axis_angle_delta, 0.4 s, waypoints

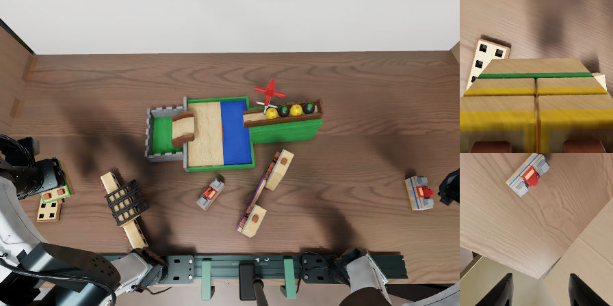R 126 -453 295, 26 -42 -87, 71 -53 47, 37. L 219 498 194, 27 20 -94, 37 -93 -10, 63. Camera 60 37 806, 34 2 -94, 0 -100 -2

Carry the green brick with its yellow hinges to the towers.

right gripper: 3.7
left position: 3.6 -2.5 7.5; rotation: 0.45 -0.60 -0.66 14.0; gripper: 5.0
